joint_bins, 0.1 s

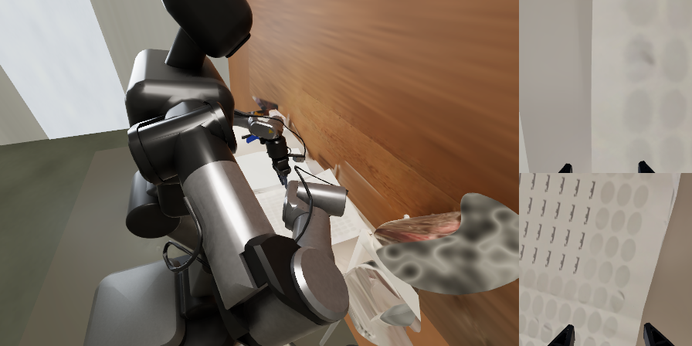R joints -20 -75 41 -131 125 -54 139, 280 -173 138, 23 36 -91, 22 -93 -31, 38. L joints -25 40 -36 -96 -131 -68 -128, 354 157 29, 17 -25 -95, 0 -97 26, 35. Camera 0 -574 752, 24 74 -63, 95 -31 0

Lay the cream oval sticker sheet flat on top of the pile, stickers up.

128 128 128 128 128 128 128 99 128 128 128 129 128 128 128 87
